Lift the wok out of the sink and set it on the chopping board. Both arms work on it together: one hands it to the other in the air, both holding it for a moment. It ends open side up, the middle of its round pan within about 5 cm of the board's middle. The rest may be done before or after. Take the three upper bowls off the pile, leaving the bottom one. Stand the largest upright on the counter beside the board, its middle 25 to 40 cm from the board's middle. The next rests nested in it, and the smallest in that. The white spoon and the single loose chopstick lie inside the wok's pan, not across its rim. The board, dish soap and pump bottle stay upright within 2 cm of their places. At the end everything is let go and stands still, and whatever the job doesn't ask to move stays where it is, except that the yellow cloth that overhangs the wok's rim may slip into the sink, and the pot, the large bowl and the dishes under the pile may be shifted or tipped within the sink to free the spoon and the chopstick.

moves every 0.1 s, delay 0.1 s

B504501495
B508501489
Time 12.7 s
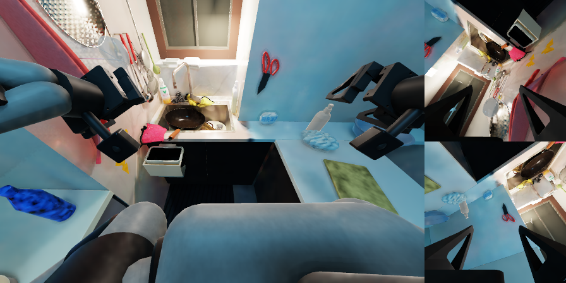C546 R582539323498562579413460529089e618566229 L455541320501564577417543465089e422566225

B512501485
B515502482
B516502481
B516502481
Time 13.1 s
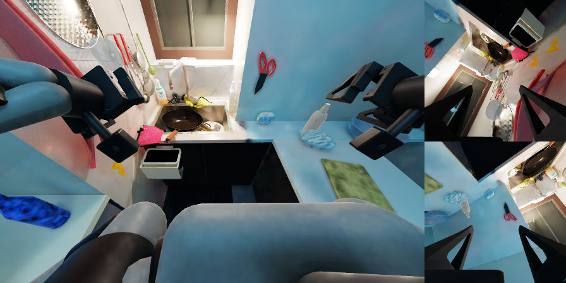C546 R577539317498562579413460529089e613566224 L450541315501564577417543465089e417567221

B516502482
B516502482
B516502481
B516502481
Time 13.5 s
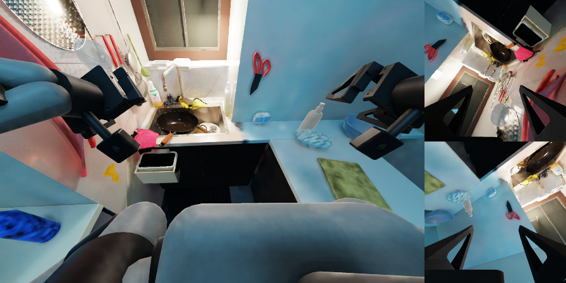C546 R575540323498562579413460529089e611567229 L448542320501564577417543465089e415568226

B516502481
B516502481
B516502482
B516502482
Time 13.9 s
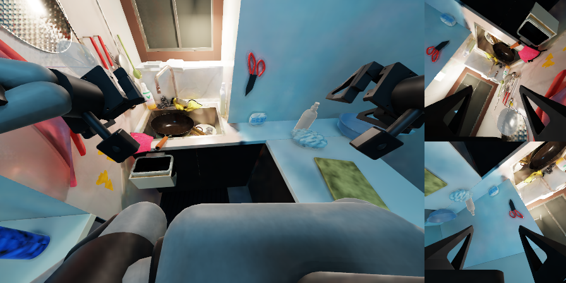C546 R579538317498562579413460530089e614565224 L451540316501564577416543466089e418565221

B516502482
B516502481
B516502481
B516501481
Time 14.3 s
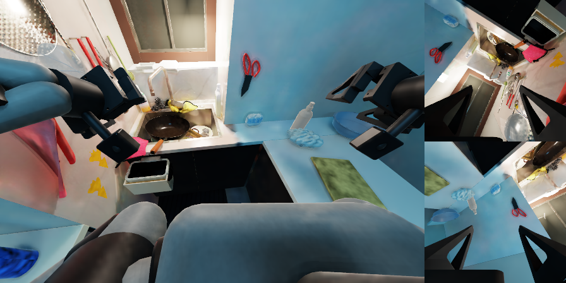C545 R578539319499562579413460530089e614566225 L451541318501564577416543466089e418567223

B516501481
B516501482
B516501482
B516501482
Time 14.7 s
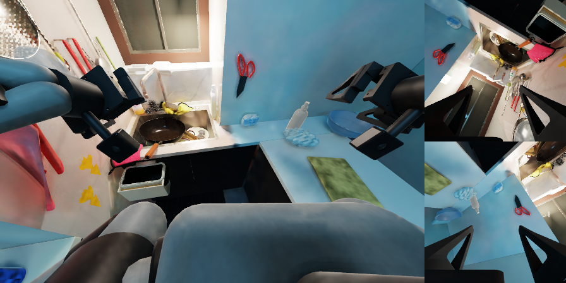C545 R578538319498562579413460530089e614565225 L451540317501564577416543466089e418566223

B516501481
B516501481
B516501481
B517501481
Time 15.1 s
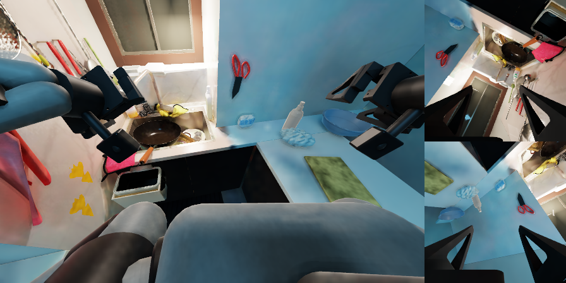C546 R578538316499562579413460530089e613565222 L451540315502564577416543466089e416566221

B516501482
B517501482
B516501481
B516501481
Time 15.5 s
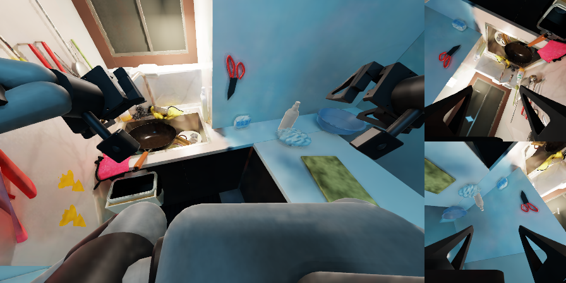C546 R580542319499562579413460530089e615569226 L452544318501564577416543466089e419569223

B516501481
B516501481
B516501482
B517500482
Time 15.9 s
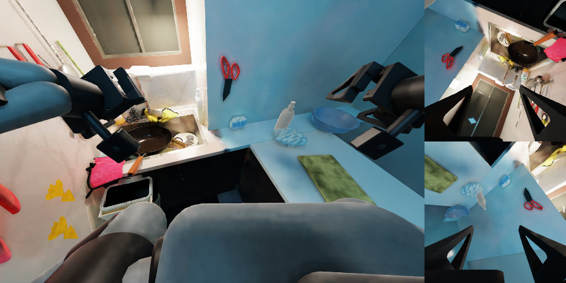C546 R576541315498562579413460529089e613569222 L449543312501564577417543465089e417569218

B517500482
B517501481
B516501481
B516501481
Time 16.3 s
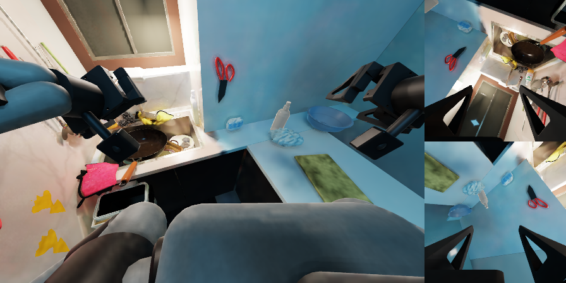C546 R575538318500562579414460531089e609565224 L448539319503564576416543467089e413565224

B516501481
B516501482
B516501482
B516501482
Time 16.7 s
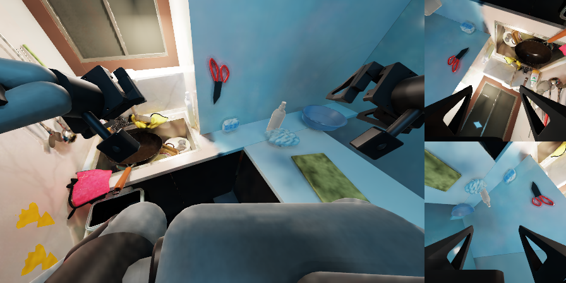C545 R579537317498562579413460529089e615564223 L452539315501564577417543465089e419565220

B516501481
B516501481
B516501481
B517501481
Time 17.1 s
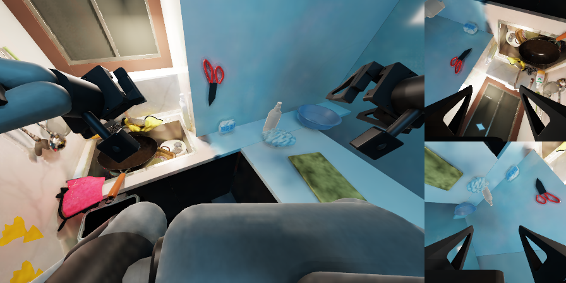C546 R578540318499562579413460530089e613567224 L451541316502564577416543466089e417567222

B517501482
B517501482
B516501482
B514504481
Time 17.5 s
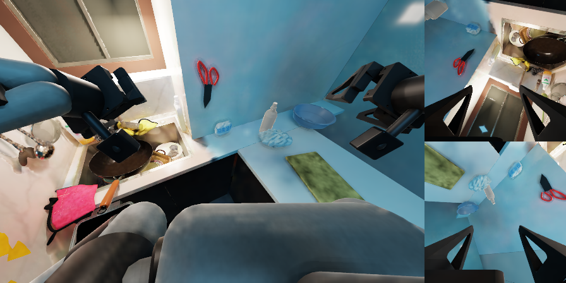C546 R579537317500562579414460531089e614564222 L452539317502564576416543467089e417565222

B512508481
B511511482
B510513482
B510513482
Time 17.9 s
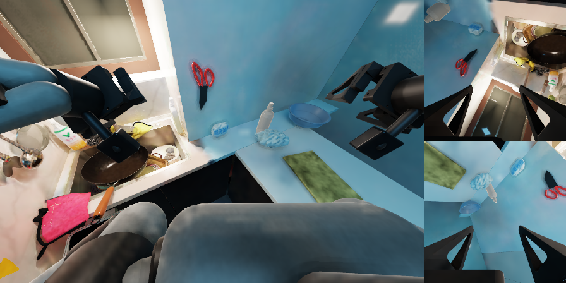C546 R579540319499562579413460530089e613567225 L451541319502564577416543466089e417567224

B509514482
B509514482
B509514482
B509514482
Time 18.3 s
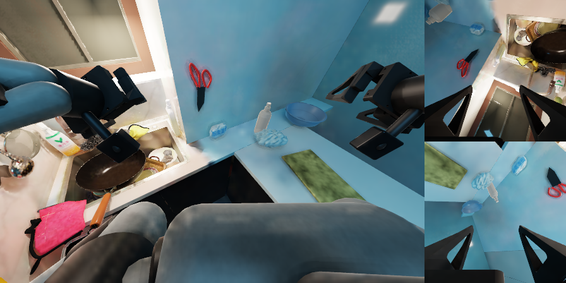C546 R581539316498562579413460530089e616566223 L453541315501564577416543466089e420567220

B509514482
B509514482
B509514482
B509514482
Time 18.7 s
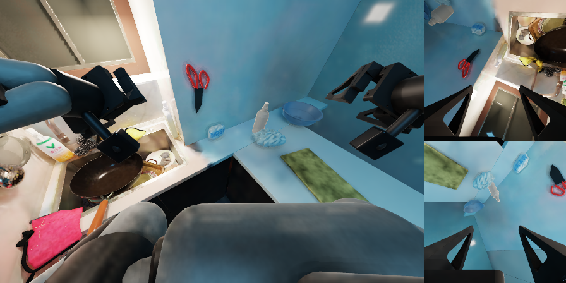C546 R574538320498562579413460529089e610565227 L447540318501564577417543465089e414565223

B509514482
B509514482
B509514482
B509514482
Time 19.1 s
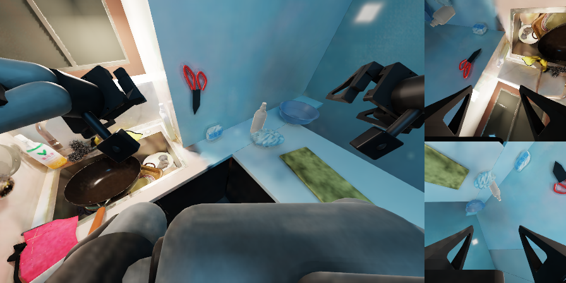C546 R575539317499562579413460530089e610566223 L448541315501564577416543466089e414567220

B509514482
B509514482
B509514482
B509514482
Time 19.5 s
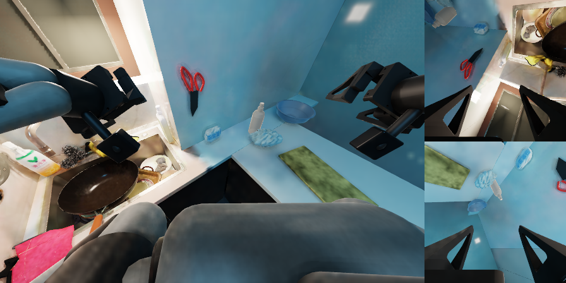C545 R575543321499562579413460530089e610570227 L448544320502564577416543466089e414570226

B509514482
B509514482
B509514482
B509514482
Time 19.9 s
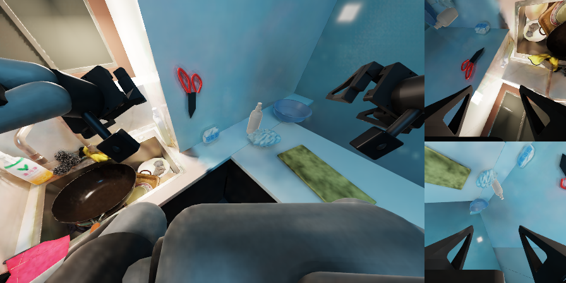C546 R577541320498562579413460529089e613568226 L450543317501564577417543465089e417568223

B509514482
B509515482
B509515482
B509515482
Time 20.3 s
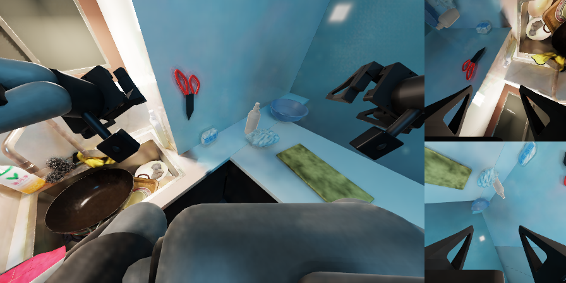C546 R579537321498562579413460529089e615564228 L452539319501564577417543465089e419565224

B509514482
B509514482
B507510487
B504507493
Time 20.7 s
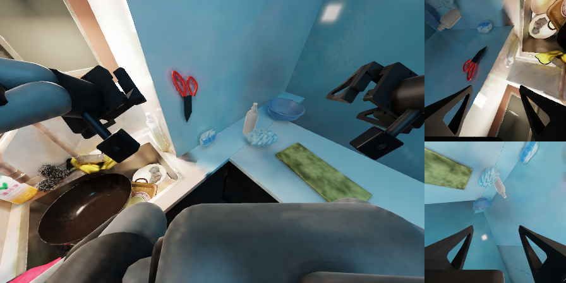C546 R580539314498562579413460529089e616566220 L453541312501564577417543465089e420566217

hold
hold
hold
hold
L495504504499501500460
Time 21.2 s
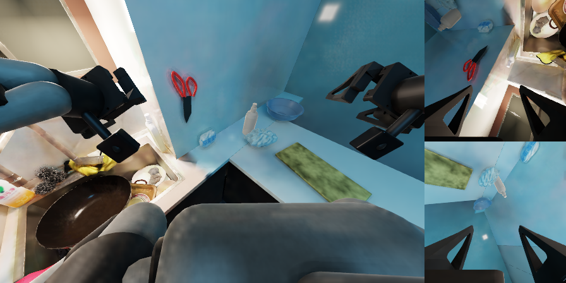C546 R580539314498562579413460529089e616566220 L453541312501564577417543465089e420566217

L490508508499502500460
L482513513499503500466
L478517516498504500486e499508509
L478518516497503499500e498507510
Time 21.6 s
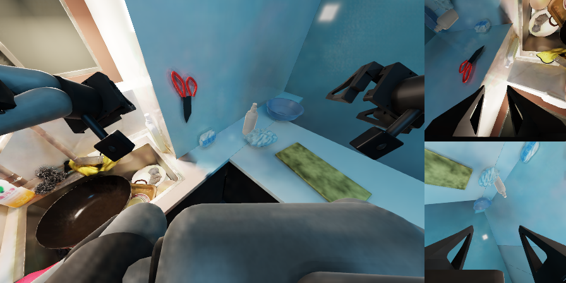C546 R580539314498562579413460529089e616566220 L449544315502565576415541467042e420567218

L477512516500503500500
L475514517500504500500
L476518518498504499500
L487509511
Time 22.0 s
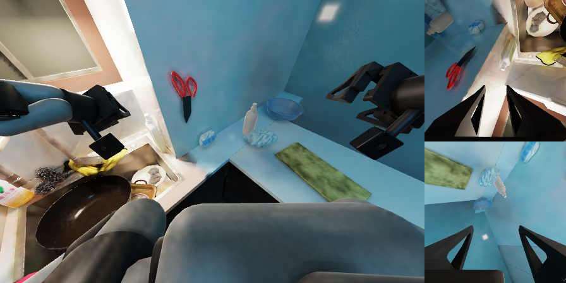C546 R580539314498562579413460529089e616566220 L438553322506568573414540469039e418568221

L487509511499503500500
L482514515498504501500e495501515
L475519519497504500500e495501518
L485506512
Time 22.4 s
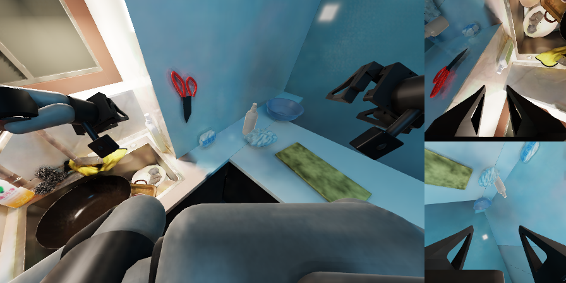C546 R580539314498562579413460529089e616566220 L430561328510572569412539472039e416568225

L484505512501502500500
L482513515499504500500
L475519518497503500500
L486508512
